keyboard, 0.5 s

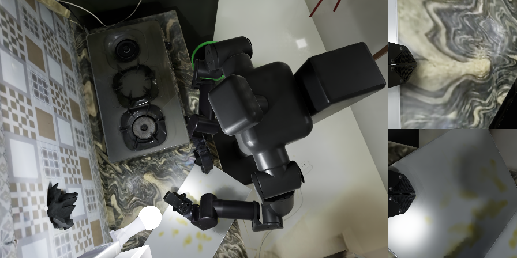R 68 1368 82, 17 84 -52, -95 0 -31, 0. L -112 1375 -48, -43 86 29, 57 1 82, 0. Camera 1394, 0 97 22, 100 0 0

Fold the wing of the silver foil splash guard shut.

L> d19 s19 q5
